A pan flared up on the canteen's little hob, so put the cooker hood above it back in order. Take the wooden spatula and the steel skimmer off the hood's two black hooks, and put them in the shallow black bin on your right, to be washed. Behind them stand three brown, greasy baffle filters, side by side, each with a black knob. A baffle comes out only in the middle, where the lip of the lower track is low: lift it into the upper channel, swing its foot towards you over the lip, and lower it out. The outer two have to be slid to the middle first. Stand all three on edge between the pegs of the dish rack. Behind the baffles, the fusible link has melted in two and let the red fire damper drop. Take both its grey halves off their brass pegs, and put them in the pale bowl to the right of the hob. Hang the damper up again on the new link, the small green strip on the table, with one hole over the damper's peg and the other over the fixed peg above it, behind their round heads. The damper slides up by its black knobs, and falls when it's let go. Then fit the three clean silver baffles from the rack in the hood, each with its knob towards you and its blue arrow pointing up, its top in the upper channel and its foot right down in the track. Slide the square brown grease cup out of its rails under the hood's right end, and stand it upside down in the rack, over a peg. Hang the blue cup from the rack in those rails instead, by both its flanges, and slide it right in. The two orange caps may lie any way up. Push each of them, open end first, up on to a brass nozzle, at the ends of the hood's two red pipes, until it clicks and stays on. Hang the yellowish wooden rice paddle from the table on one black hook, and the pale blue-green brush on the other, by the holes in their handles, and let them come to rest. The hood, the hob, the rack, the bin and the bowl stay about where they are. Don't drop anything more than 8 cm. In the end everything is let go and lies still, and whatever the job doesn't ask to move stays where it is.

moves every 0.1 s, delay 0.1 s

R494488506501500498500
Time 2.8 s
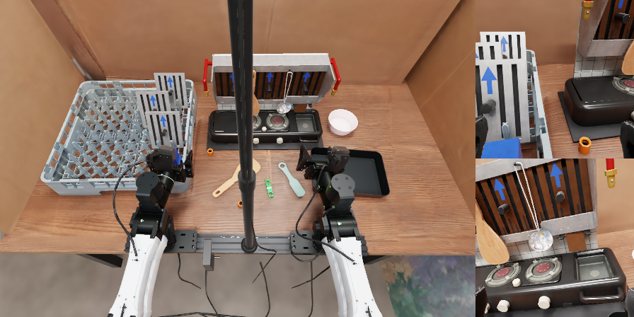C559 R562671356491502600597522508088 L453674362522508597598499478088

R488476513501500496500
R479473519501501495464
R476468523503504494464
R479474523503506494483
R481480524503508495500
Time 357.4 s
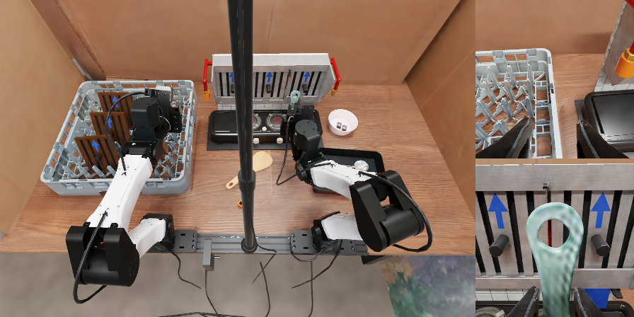C559 R547661392501505600600500499021 L448655388511539591599500488030

R497493524 L460526477493484500500
R498502519 L463526479493485500500
R498503515 L471526483493488499500
R498503513 L477523486493490499500
R498502512 L481522487493492499500
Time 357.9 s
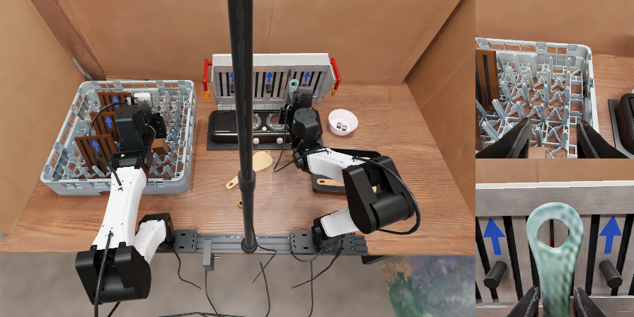C559 R546658399500503600600502500021 L434655382495539592600500506030

R498503511 L484520488494493500500
R499504510 L486518489495494500500
R499505509500499500490 L488519490494494500500
R500505509 L488521491494494500500
R500505508 L488520492494495499500
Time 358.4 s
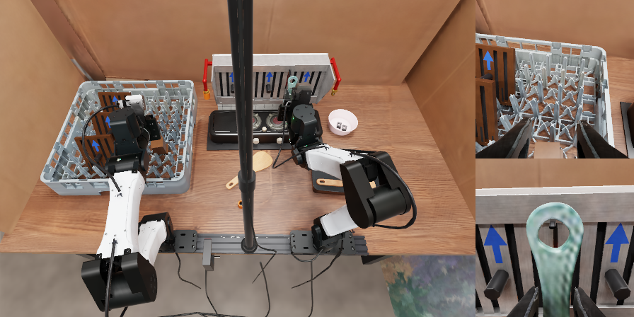C559 R545657401499502600600502501021 L429654379488538592599500513030

R499504508 L488520491494495499500
R500504508 L490520492494496499500
R500505507 L494520494494497499500
R501505506 L496521496494498499500
R501505505 L497521496494498499500
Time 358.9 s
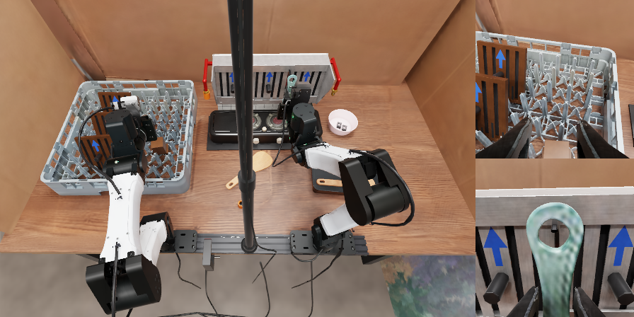C559 R544657403499502600600502501021 L426653377484538591599500517030

R501505505 L497521497494498499500
R501505505 L497521497494498499500
R501505504 L497521497494498499500
R500502502 L497520497494499499500
L498515498496499499500
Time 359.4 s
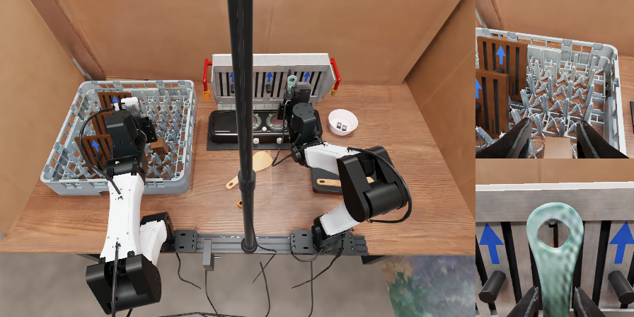C559 R545658404499503600600502501021 L425656377484540590598500517030

L499509499
L499505500
hold
hold
hold
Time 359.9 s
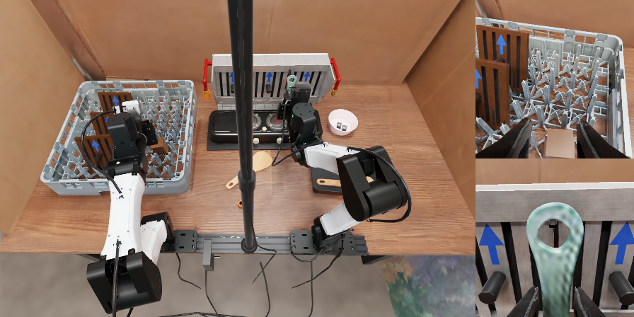C559 R545658404499503600600502501021 L425659376483543589598500518030

hold
R500500503
R500500506
R500501507
R500501508
R500500508
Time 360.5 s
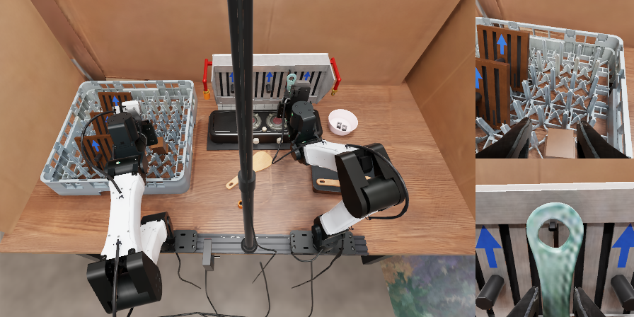C559 R545658405499502600600502501021 L425659376483543589598500519030

R500500507
R500500507
R500500508
R500500508
R499500508
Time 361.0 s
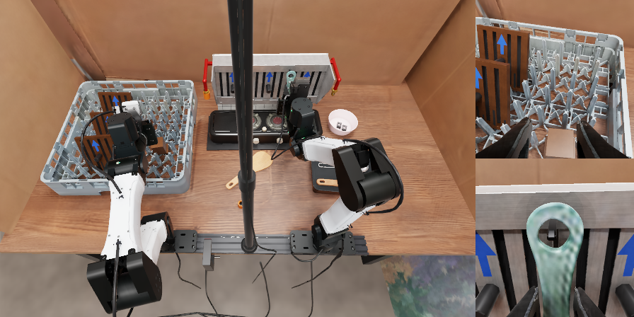C559 R545658409499502600600502501021 L425659376483543589598500519030

R499500508
R500501507
R500503506
R500506505
R500506503
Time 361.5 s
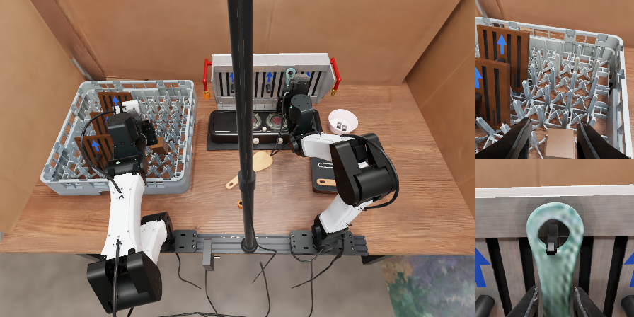C559 R545658412499502600600502501021 L425659376483543589598500519030

R500504502
hold
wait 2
R501501500500500501526
R501501500500500501526
R501501500500500500520
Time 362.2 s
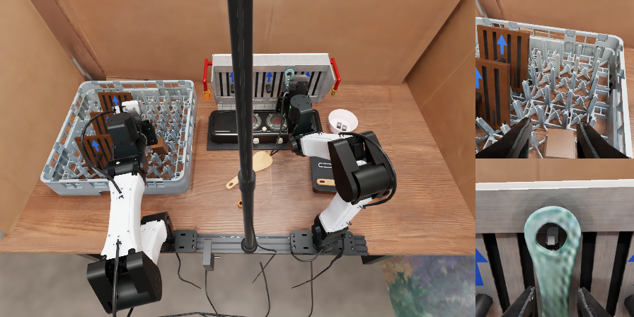C559 R544659413499502600600502501026 L425659376483543589598500519030

R500502500
R500502500
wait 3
R499505485498500500500
R498509472
R500510458497500501500
R500504452
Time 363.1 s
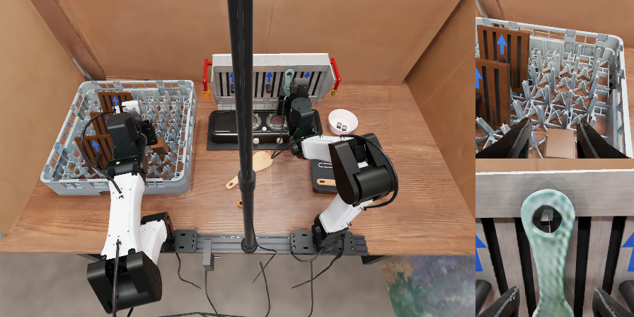C559 R545662409498504600600502502045 L425659376483543589598500519030

R498501451499499498500
R497506451497498493500
R497508465497498493500
R490503478497494489505
R482501487496489485505
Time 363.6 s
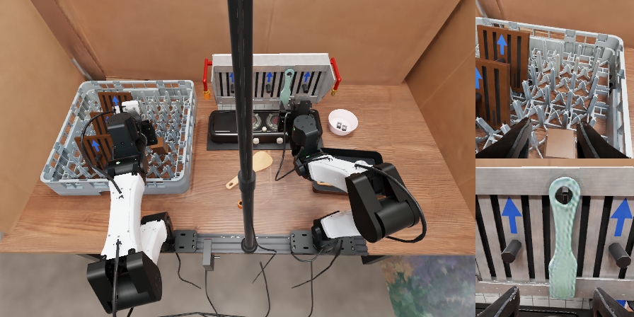C559 R543661394494506600600500506045 L425659376483543589598500519030

R477504486495485482500
R473501486497482481500
R472499486498481481500
R472501485498480481500
R473501484498480481500
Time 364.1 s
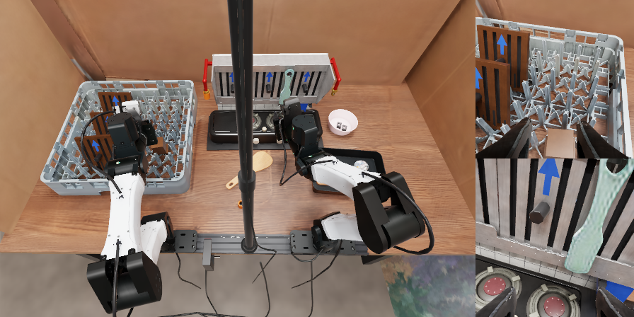C559 R538668389482522596595479523050 L425659376483543589598500519030

R474501483498479481500
R474501482498478482500
R475500481499478483500
R475501480499477483500
R476501479499477483500
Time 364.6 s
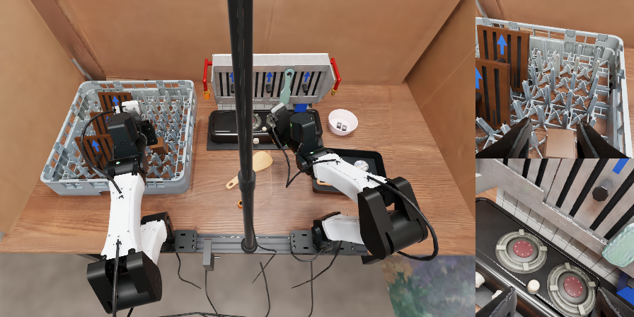C559 R532675384468540586580463547050 L425659376483543589598500519030

R477504480498477483500
R478507481497477483500
R477507480497476484500
R476509479497476483500
R476510479496476483500
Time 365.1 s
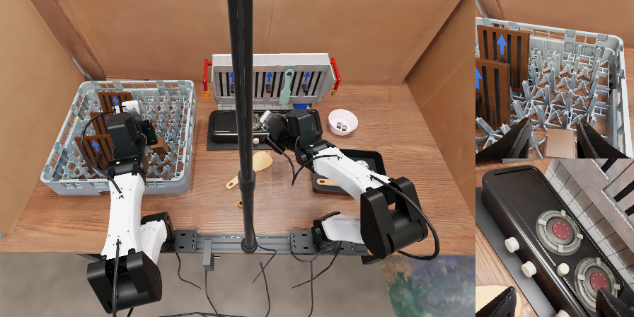C559 R527680377458557571556455570050 L425659376483543589598500519030

R477510480496477483500
R480509484497478483500
R483510486497479482500
R483510486496480481500
R482510485496480482500
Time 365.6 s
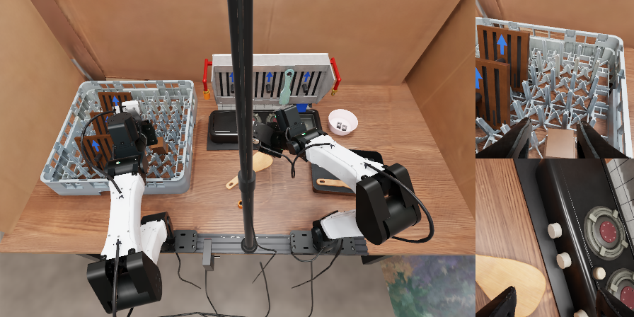C559 R522686371457575551526456586050 L425659376483543589598500519030

R483510487497480482500
R485511488497480482500
R486511488497480481500
R487511487497480481500
R488510487497480481500
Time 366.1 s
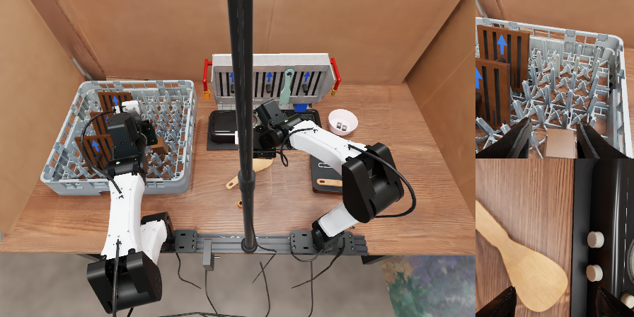C559 R516690366466589531495465594050 L425659376483543589598500519030

R488510487497479482500
R489511487496479482500
R489511487496479482500
R490512486496478483500
R490512485496478483500
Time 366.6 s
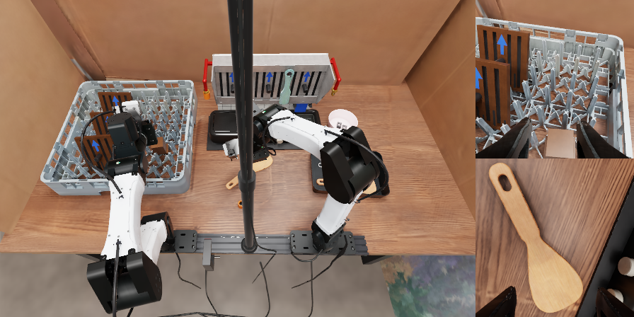C559 R512694362480597515468479592050 L425659376483543589598500519030

R492512484495478483500
R492513485495478483500
R493518487496479486500
R495521488497482488500
R499517490498486491500
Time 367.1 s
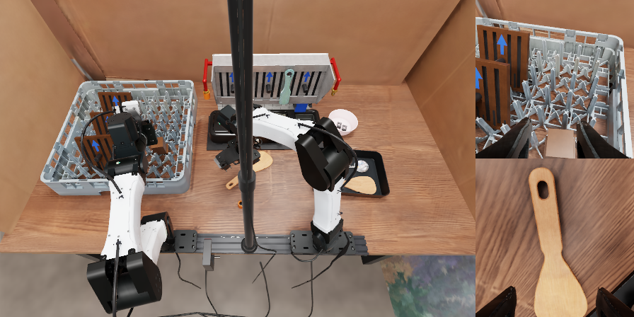C559 R508700358496600502444496582050 L425659376483543589598500519030

R501515493499491494500
R501513496500495497500
R502514496499496498500
R504515494498497497500
R507517492497497496500
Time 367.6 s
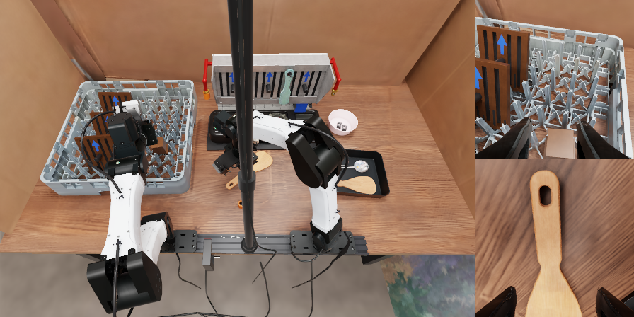C559 R506705358500600501437499577050 L425659376483543589598500519030

R507518491497498497500
R507518491497498497500
R508517490497498497500
R508514490497498497500
R508511490497498496500
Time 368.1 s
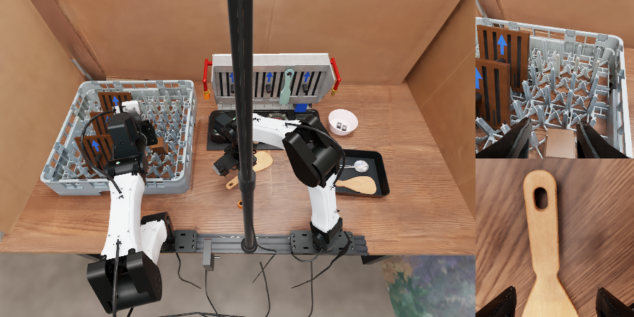C559 R506709358499600502436498577050 L425659376483543589598500519030

R507509490497498497500
R507509490497498497500
R507509490497498497500
R507508490497498497500
R505506492497498497500
R503504495
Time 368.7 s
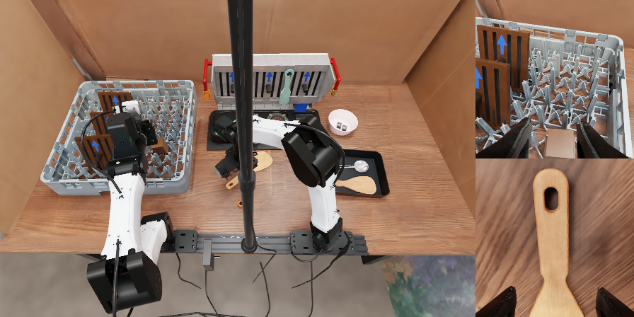C559 R507710357501600500436500577050 L425659376483543589598500519030

R501502497
R501501498
hold
hold
R500507498
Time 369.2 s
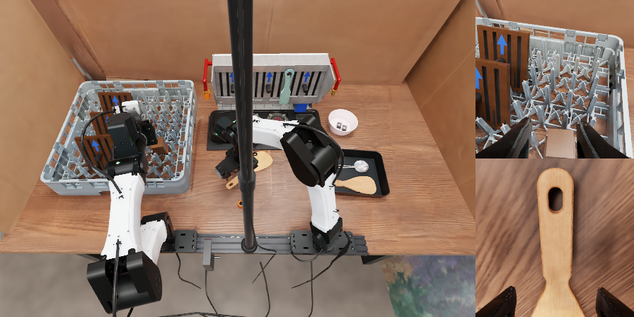C559 R507711356502600499435501576050 L425659376483543589598500519030

R498514498500498500500
R497519498
R496519498
R496516498
R496515498
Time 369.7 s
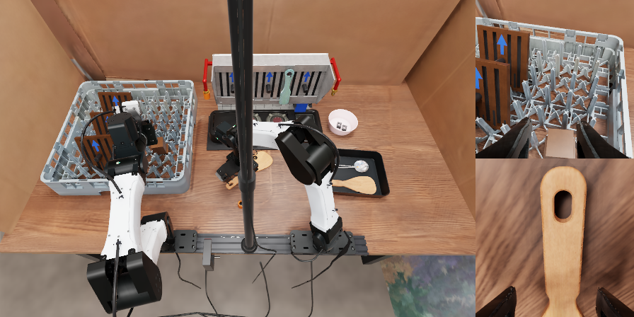C559 R508716356503600498435503576050 L425659376483543589598500519030

R496512499
R497511499
R497506499
R497503499
R497502499501499501460
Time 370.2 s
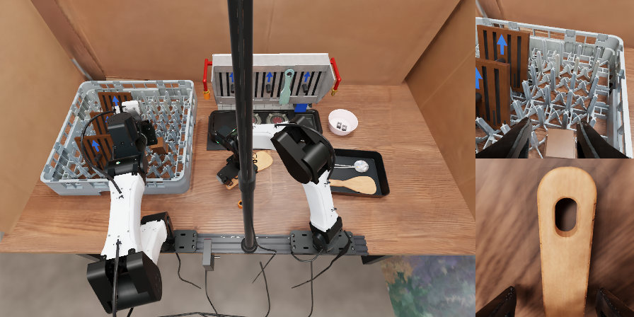C559 R508721355503600498435503576050 L425659376483543589598500519030

R497502499501499501460
R498501498500499500472
R498501498500499500475
R497501498500499501475
R497501499500499501475
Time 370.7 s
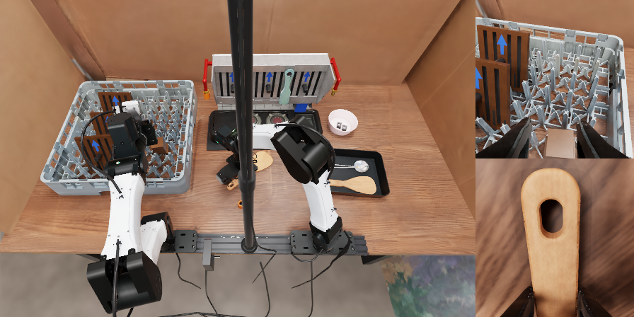C559 R508721356502600499434503576026 L425659376483543589598500519030

R494485502502499502490
R490470506503499504490
R492466504502499503490
R492464505503499503490
R491470505504499504490
R489475508505499505490
R487479509506500506490
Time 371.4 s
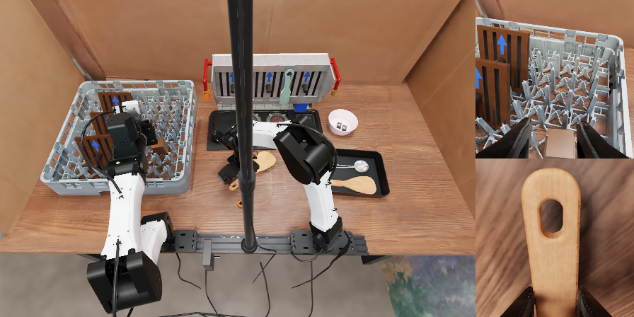C559 R510717353507600494434509575026 L425659376483543589598500519030

R487479509506500506490
R488480509506500506490
R488480509506500506490
R489483508505500505490
R492490505503500503490
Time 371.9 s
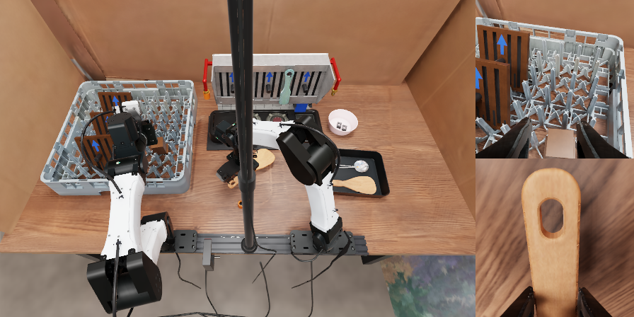C559 R508713355504600497434505575026 L425659376483543589598500519030

R497497501
hold
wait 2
R502504501502504501490
R504507502504509502490
R506505503506514504490
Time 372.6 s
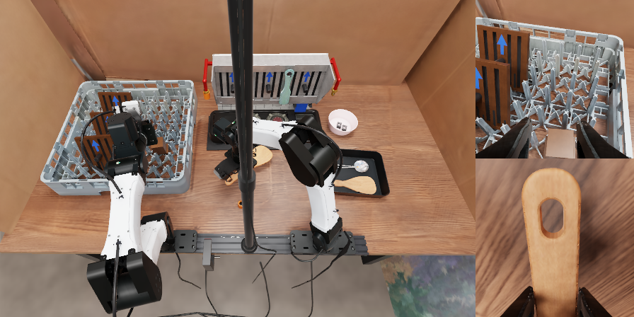C559 R506712357500600501435499576026 L425659376483543589598500519030

R509502503507518504490
R508495505508520507490
R508490506508521509490
R511490501506522511490
R513492498503523512490
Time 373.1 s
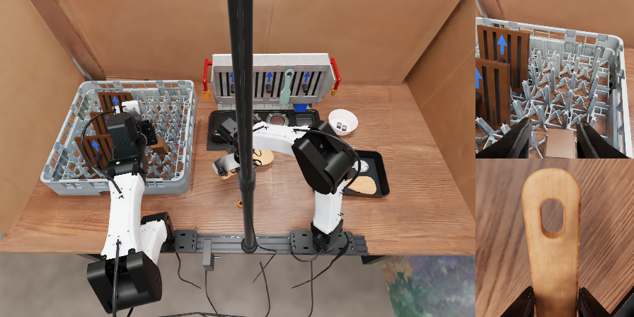C559 R504709358487598515453481586026 L425659376483543589598500519030

R516494495501523512490
R517495496501523513490
R516493497500523515490
R514492498500522516490
R513490500500521516490
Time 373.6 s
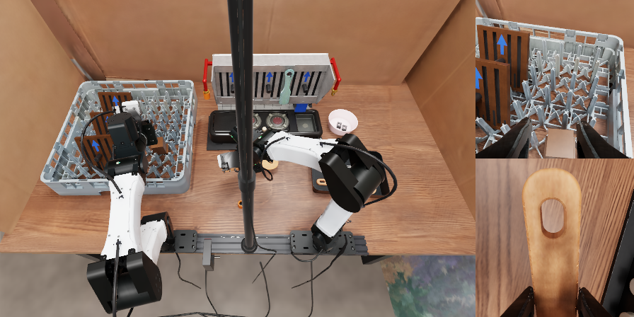C559 R506702357472591529481465592026 L425659376483543589598500519030

R513490500500520516490
R514489504502520516490
R514489508503520516490
R514489511503520515490
R515489514503520515490
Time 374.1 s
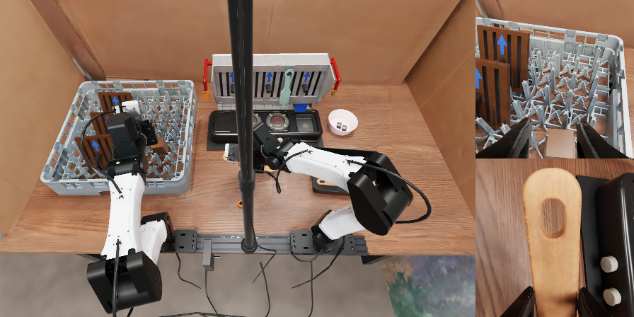C559 R507693359458578545512455589026 L425659376483543589598500519030

R515488516504520515490
R515488519505520514490
R515487521506520514490
R516488523506521513490
R517490525506522513490
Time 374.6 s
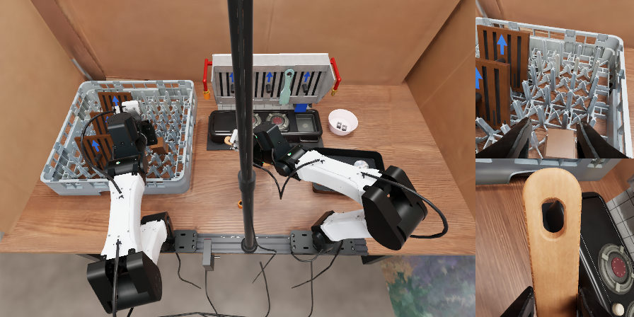C559 R506682365451560563540451578026 L425659376483543589598500519030

R517491526505522512490
R515494524504521512490
R512496522504520512490
R513499522504521512490
R515503523503522512490
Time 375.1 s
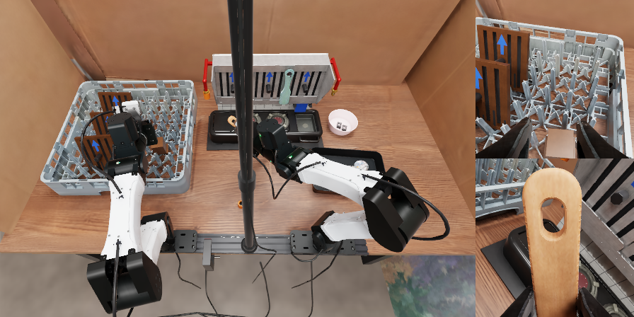C559 R507670374455538580566454559026 L425659376483543589598500519030

R515507521502522512490
R515507520502522512490
R516509518502522513490
R516510516502521514490
R517514514501521515490
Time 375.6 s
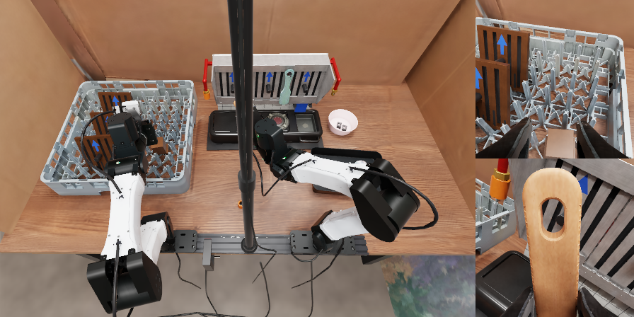C559 R508663382468519593586466537026 L425659376483543589598500519030

R517516513500521515490
R518519511500521515490
R518519510500520516490
R516513511501519517490
R515508513502518518490
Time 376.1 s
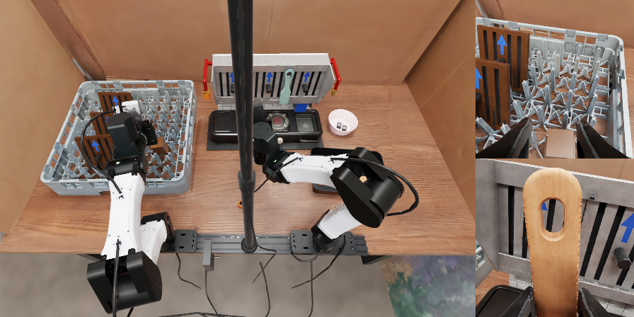C559 R510660387485505599598488516026 L425659376483543589598500519030

R513508522501514513490
R510507529499510508490
R508507530499507505490
R509505529499506502490
R505507525499504500490
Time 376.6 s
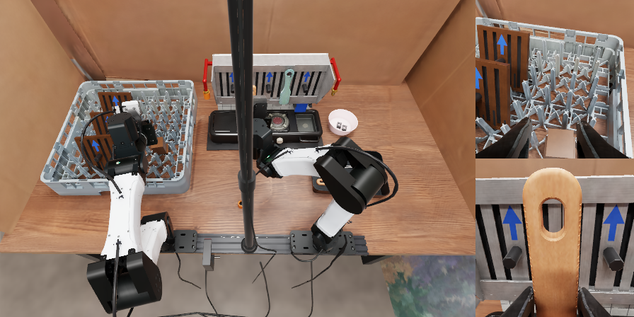C559 R512660394496501600600502504026 L425659376483543589598500519030

R503506522
R503508519
R503508517
R502508517
R502508517
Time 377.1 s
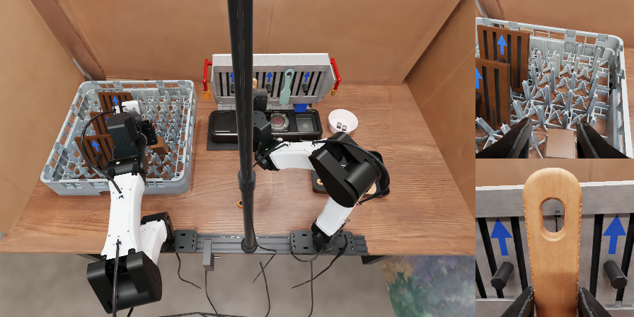C559 R513658399498500600600503502026 L425659376483543589598500519030

R502509517
R502510515
R503511512
R503512510498501498490
R504513509498502498490
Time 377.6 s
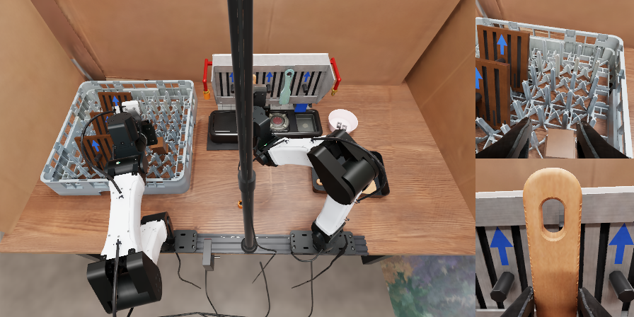C559 R512657402498500600600504502026 L425659376483543589598500519030

R504513509498502498490
R504512509498502498490
R504509506
R502503503
hold
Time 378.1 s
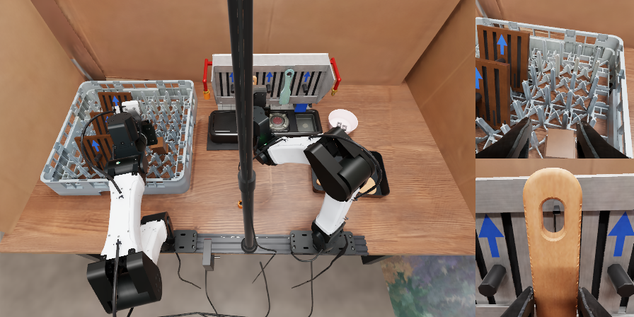C559 R513660404499502600600502501026 L425659376483543589598500519030

hold
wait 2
R500500503
R500500506
R500500507
R499500507
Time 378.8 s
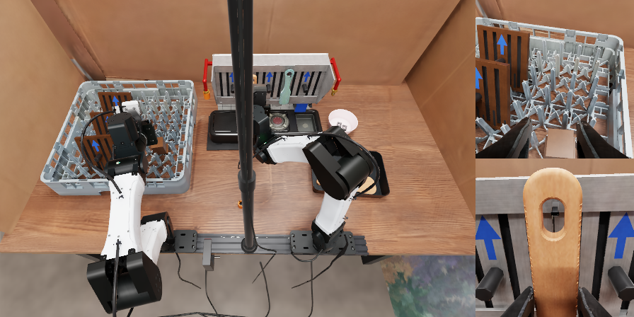C559 R513660405499501600600502501026 L425659376483543589598500519030

R499500508
R499501507
R499502507
R499501508
R498501507
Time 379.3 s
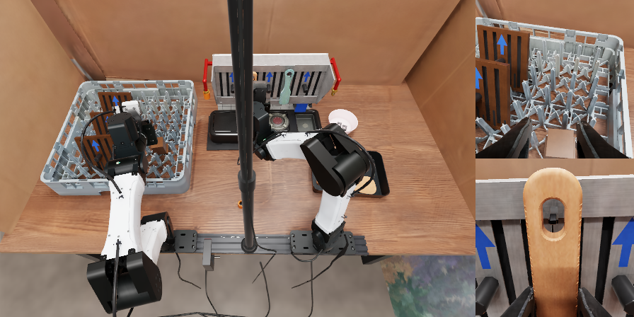C559 R513660408500501600600503500026 L425659376483543589598500519030

R499501507
R499502507
R499502507
R499502508
R498502508500499499490
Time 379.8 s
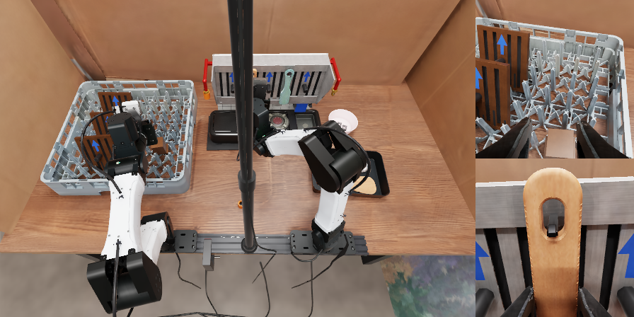C559 R513660412499501600600503500026 L425659376483543589598500519030

R499502506
R499505503
R499507501
R499509501
R499509500
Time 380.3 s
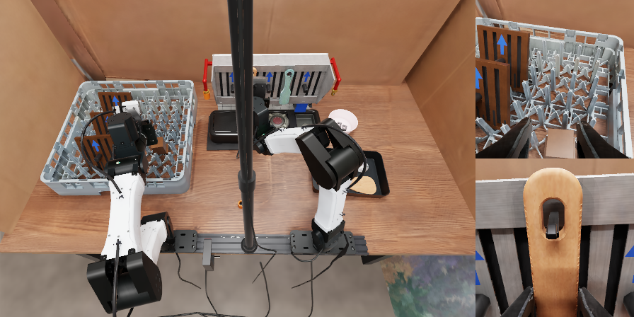C559 R513660414499500600600504501026 L425659376483543589598500519030

R500508499
R500505499
R501505499
R500505499
R501505499
R501505498
R501505498
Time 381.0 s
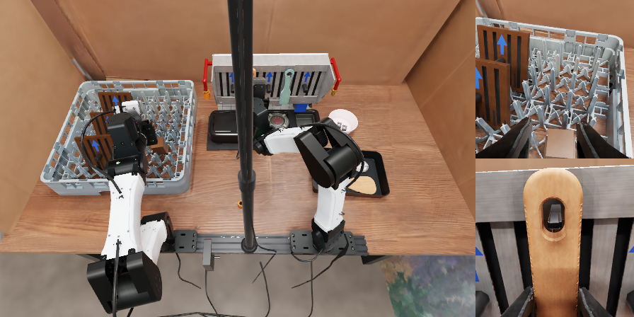C559 R513661414499500600600503501026 L425659376483543589598500519030

R501505499
R501505498
R501505498
R501504499
R500502499
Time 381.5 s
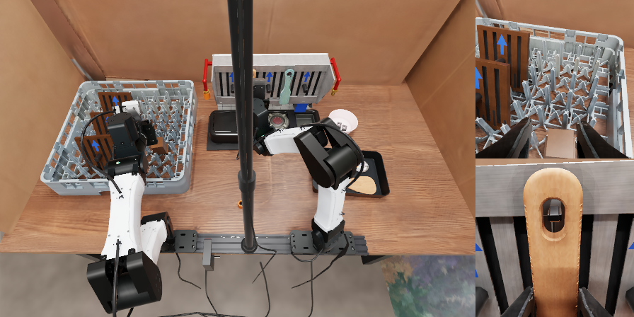C559 R513662414499500600600503501026 L425659376483543589598500519030

hold
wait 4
R500500500499500500524
R500500500499500500524
R500499500500500500519
hold
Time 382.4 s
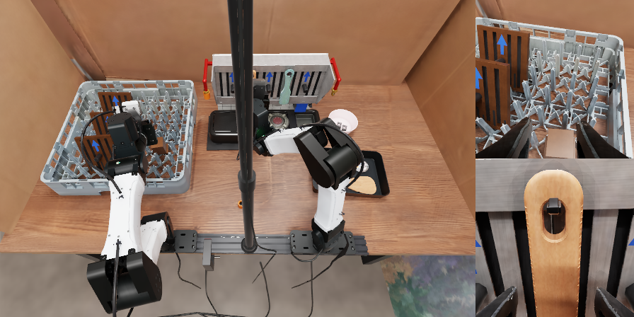C559 R513663414499501600600502501048 L425659376483543589598500519030

hold
hold
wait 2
R498496487500501501500
R497493475501501502500
R499491463501501503500
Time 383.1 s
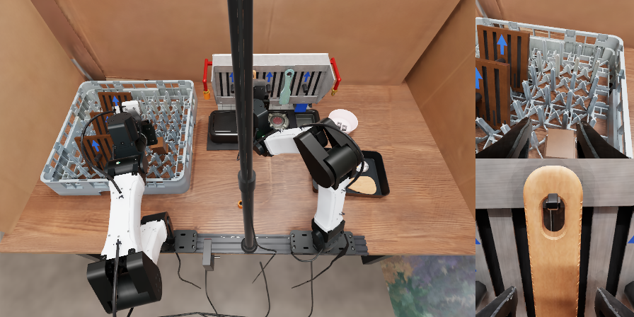C559 R513663414499501600600502501048 L425659376483543589598500519030

R500485456503501504500
R503488454502499502500
R505495455501498499500
R505498461500497498500
R506502468499491496496
